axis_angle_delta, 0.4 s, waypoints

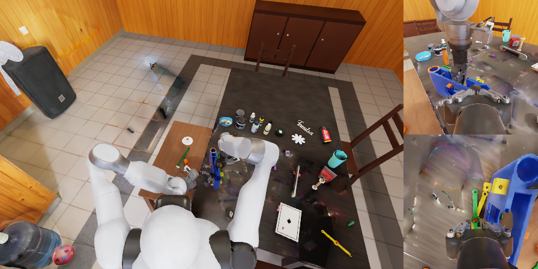R 531 -208 27, 6 4 -100, -28 96 3, 23. L 430 -165 127, 51 -71 -49, -81 -59 0, 0. Camera -119 -62 1162, 63 -1 -77, 1 -100 2

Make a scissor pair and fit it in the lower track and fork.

right position: -0.3 0.1 0.0; rotation: -0.59 0.62 0.52 0.7; gripper: 0.0
left position: 0.1 0.2 -0.4; rotation: 0.80 0.44 0.42 0.6
